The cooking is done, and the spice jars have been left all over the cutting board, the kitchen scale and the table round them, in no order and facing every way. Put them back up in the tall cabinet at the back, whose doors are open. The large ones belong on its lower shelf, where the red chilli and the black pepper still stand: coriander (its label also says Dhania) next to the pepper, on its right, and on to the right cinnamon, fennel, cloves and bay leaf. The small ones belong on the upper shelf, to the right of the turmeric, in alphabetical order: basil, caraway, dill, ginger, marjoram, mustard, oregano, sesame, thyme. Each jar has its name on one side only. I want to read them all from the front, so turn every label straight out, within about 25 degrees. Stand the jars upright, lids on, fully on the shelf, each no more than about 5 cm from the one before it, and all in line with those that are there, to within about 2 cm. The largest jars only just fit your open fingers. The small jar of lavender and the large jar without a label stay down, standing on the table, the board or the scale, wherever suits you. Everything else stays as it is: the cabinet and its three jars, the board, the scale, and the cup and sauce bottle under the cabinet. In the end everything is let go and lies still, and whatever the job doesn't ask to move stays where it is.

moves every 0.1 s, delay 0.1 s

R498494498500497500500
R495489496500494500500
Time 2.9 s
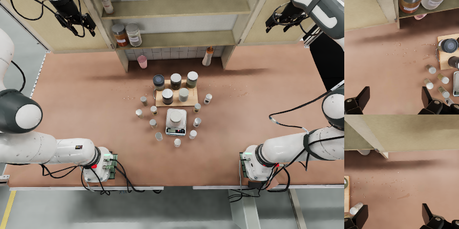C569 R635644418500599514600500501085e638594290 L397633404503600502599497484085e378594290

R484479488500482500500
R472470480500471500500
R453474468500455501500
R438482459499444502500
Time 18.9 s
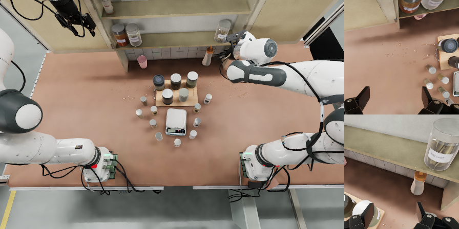C569 R573683416470574560590501544067e632593281 L397633404503600502599497484085e378594290

R485538406479488486500e512498460
R487539409481489485500e511499467
R488540411482490484500
R489541413483491484500
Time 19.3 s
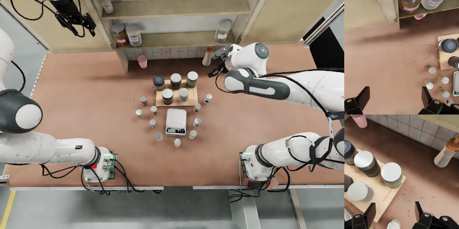C569 R562694390472588537582502557064e633592272 L397633404503600502599497484085e378594290

R489542415484492484500
R490543418485493483500
R491545420486494483500
R491547423487495483500
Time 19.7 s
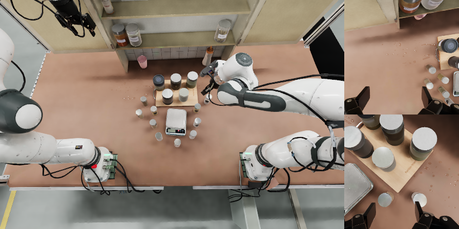C569 R553705365480596517574503567064e632592270 L397633404503600502599497484085e378594290

R490552428488497483500
R490555431489499484500
R492555441492501486500
R495552450495502489500
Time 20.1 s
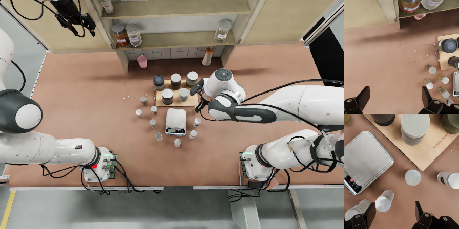C569 R545718342492600503570504571064e628593273 L397633404503600502599497484085e378594290

R500541467498502492500
R504531480501503495500
R509520492502503496500
R513512499503503496500
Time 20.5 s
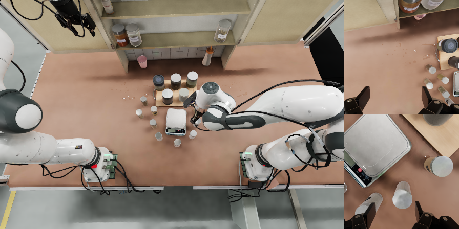C569 R540729330497600497570504571064e623594279 L397633404503600502599497484085e378594290

R515507502503502496500
R515505503504502496500
R515505503504502496500
R514505503504502496500
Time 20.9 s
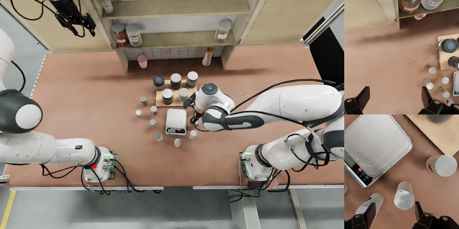C569 R540731329497600497570504571064e622594280 L397633404503600502599497484085e378594290

R513505502503502497500
R510503501502502498500
R507501501
R504499502
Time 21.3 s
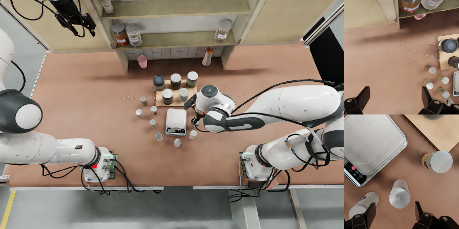C569 R543732329500600499571501570064e622594280 L397633404503600502599497484085e378594290

R502497502
R501497502
R501497501
R501497500
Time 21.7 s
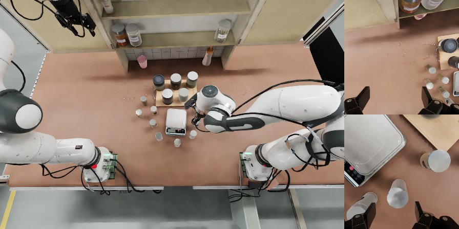C569 R543732330500600499572500569064e622594280 L397633404503600502599497484085e378594290

R501498499
hold
hold
hold
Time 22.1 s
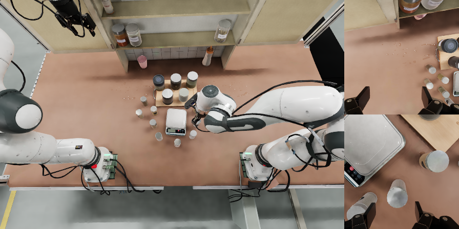C569 R544732330500600500572500570064e623594279 L397633404503600502599497484085e378594290

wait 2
R499508501
R499515502
R498528503
R497539503
R495545501
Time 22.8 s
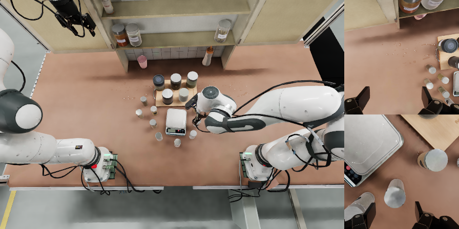C569 R545734330501600502572498570064e622594280 L397633404503600502599497484085e378594290

R493545500
R492538500497500501500
R491530500
R491520500498500501460
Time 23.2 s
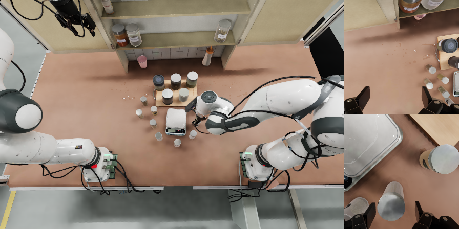C569 R546745330501600501572498570064e618596288 L397633404503600502599497484085e378594290

R491512500499500501460
R490507501499500501460
R490504501499500501472
R491504502499501501478
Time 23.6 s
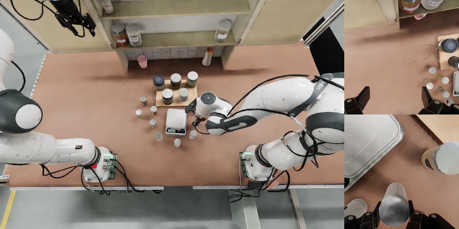C569 R546747330501600501571499570043e616598291 L397633404503600502599497484085e378594290

R491504502499501501478
R492494502499500501478
R495484502
R497468499499501501490
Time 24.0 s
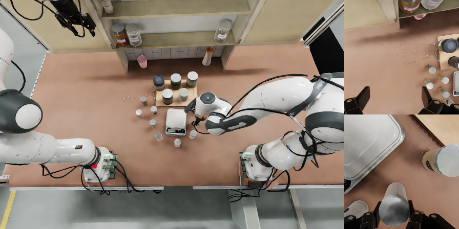C569 R544747331500600501572499570043e616598291 L397633404503600502599497484085e378594290

R501454496499502500490
R494444499499509500490
R488440504500516500490
R469452514500528500490
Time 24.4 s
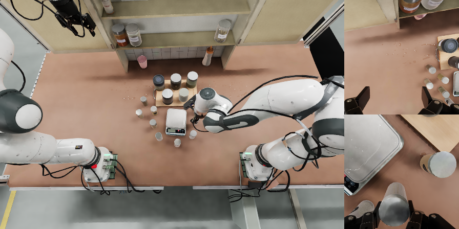C569 R542738332500600501576499565043e619596287 L397633404503600502599497484085e378594290

R452467521499537501490
R439486528497541501490
R432501534496542500490
R434513533495538500490
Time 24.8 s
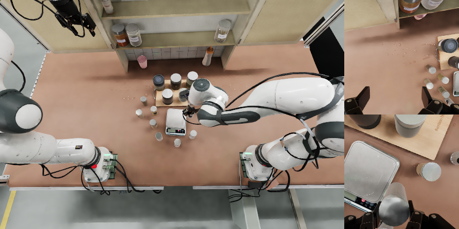C569 R530725339499600505594499534043e618597287 L397633404503600502599497484085e378594290

R439519530495533500490
R454517522495523499490
R467512515496514499490
R481504508498507499490
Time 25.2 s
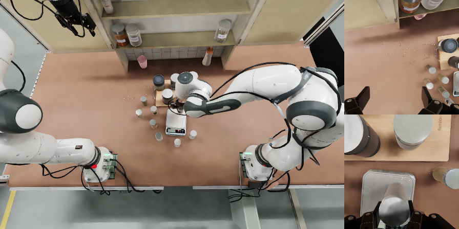C569 R514731348499600502600501501043e608604302 L397633404503600502599497484085e378594290

R491498503499503499490
R497494500
R500493498
R501494498
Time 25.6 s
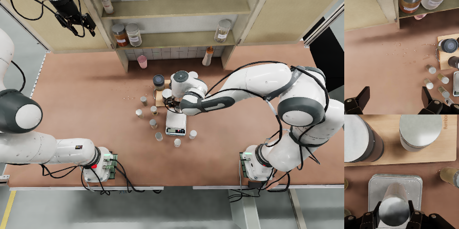C569 R510732350499600501600501497043e605607305 L397633404503600502599497484085e378594290

R501495498
R501495498
R501496499
R501497499
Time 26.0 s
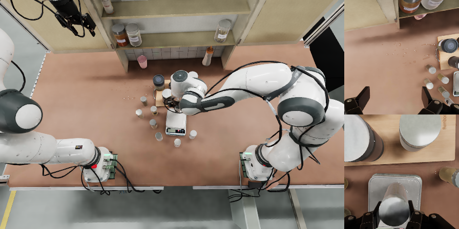C569 R510731350500600500600500497043e605607305 L397633404503600502599497484085e378594290

R501498499
R501498499
R501499499
R501499499
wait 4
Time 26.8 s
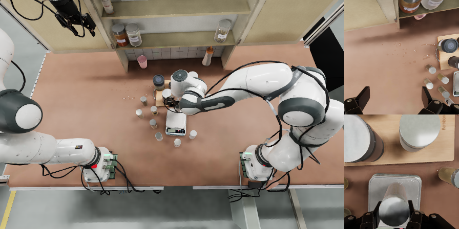C569 R510731350500600500600500497043e605607305 L397633404503600502599497484085e378594290

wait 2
R501506498
R500512497
R499517496
R497520495
R495521497
R494521500
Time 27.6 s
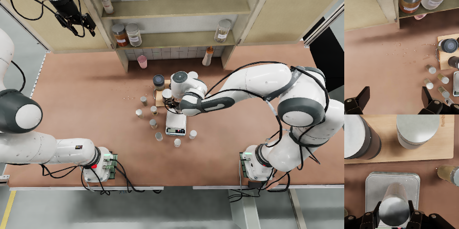C569 R511733348501600499600499497043e605607305 L397633404503600502599497484085e378594290

R495519503
R495517504
R496515505
R496513505
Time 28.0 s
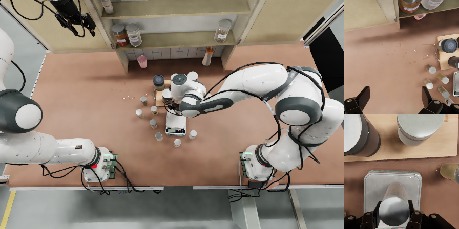C569 R511736347501600499600499497043e604608306 L397633404503600502599497484085e378594290

R496512505
R496510505
R496510505501500501522
R496510505501500501522
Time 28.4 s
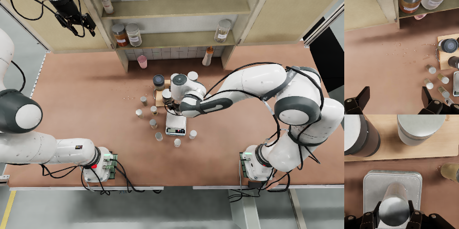C569 R511737347501600499600499497043e603609307 L397633404503600502599497484085e378594290

R496510505501500501522
R497509505501500500516
R498497502
R499484500
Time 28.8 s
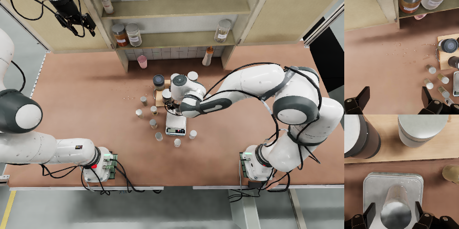C569 R510739348500600500600500497065e603609307 L397633404503600502599497484085e378594290

R499465499501501500500
R501450498
R501449493511507499500
R498453487520513498500
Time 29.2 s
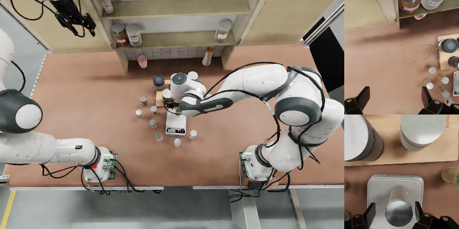C569 R509733350500600503600500496065e604608305 L397633404503600502599497484085e378594290

R496466480529517496500
R497477474534519493500
R499486474535519491500
R498490478536520490500
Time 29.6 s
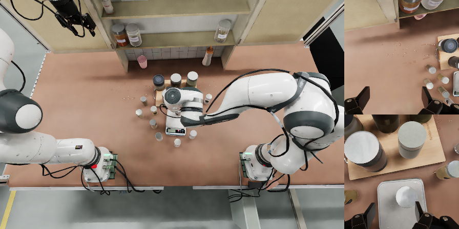C569 R505724345506595532598500480065e602605295 L397633404503600502599497484085e378594290

R495494485536520488500
R490499490535520487500
R486509494530519487500
R486517498527517487500
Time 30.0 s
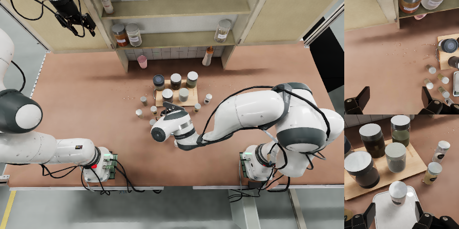C569 R506721337525574562592501461065e592609288 L397633404503600502599497484085e378594290

R489519503519513489500
R493517507513510491500
R496508508507507494500
R499499507503505496500
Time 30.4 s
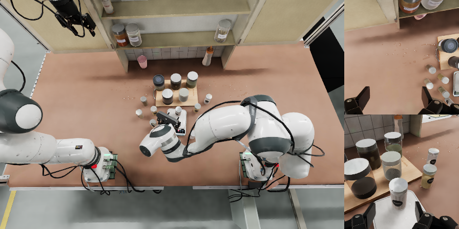C569 R503728336540557572587501451065e577622286 L397633404503600502599497484085e378594290

R500493504501503497500
R502491502501502498500
R503493500
R504494500500501497500
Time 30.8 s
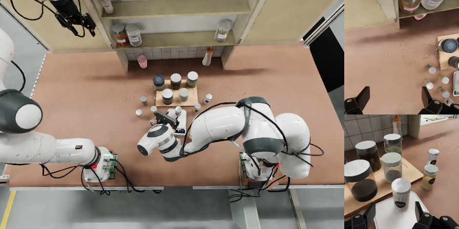C569 R502728338542555572586502449065e575625286 L397633404503600502599497484085e378594290

R503496499
R502498499
hold
hold
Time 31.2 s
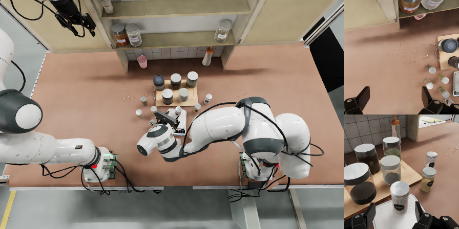C569 R503726338543554572585501448065e575625286 L397633404503600502599497484085e378594290

hold
hold
hold
R500501499
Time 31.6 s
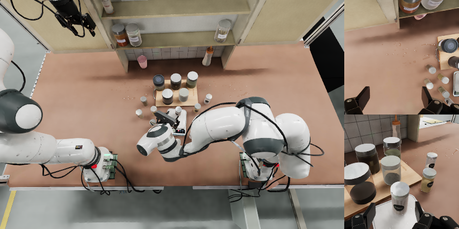C569 R503726338543554572586500449065e575625286 L397633404503600502599497484085e378594290

hold
R500501499
R501502498
R501502498
R503508501
R506513504
R511524511
R516534518
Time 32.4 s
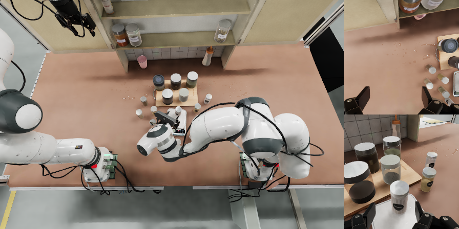C569 R503728338544554572586499449065e574626286 L397633404503600502599497484085e378594290

R519540526
R522542532
R521535532502499503500
R518527529503498503500
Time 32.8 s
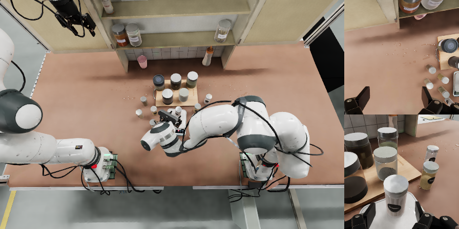C569 R508739344546555570585496447065e573629289 L397633404503600502599497484085e378594290

R513517523503498503500
R509511517503497503500
R505505512503497503460
R503502508503497503460
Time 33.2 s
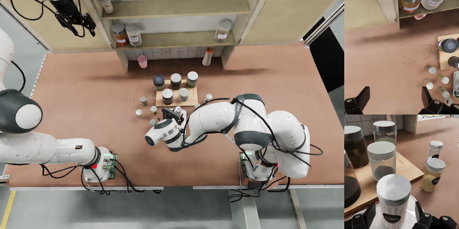C569 R512746349547555569584496446065e572631292 L397633404503600502599497484085e378594290

R503500506503497503460
R502500506503497503472
R503500506503497503478
R503500506503497503478
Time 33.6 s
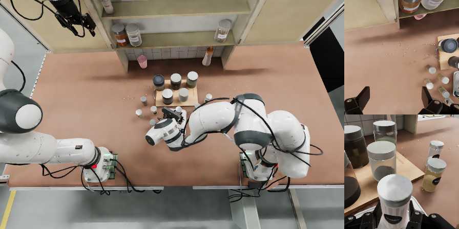C569 R512746350547555569584496446043e573631292 L397633404503600502599497484085e378594290

R504490504502497503478
R505480502
R508466502
R509454503
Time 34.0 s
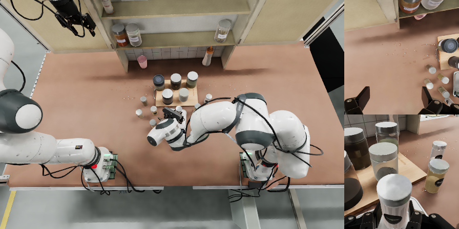C569 R512745351544555571585499448043e574628292 L397633404503600502599497484085e378594290

R514443515
R519436526
R526430539
R531427547
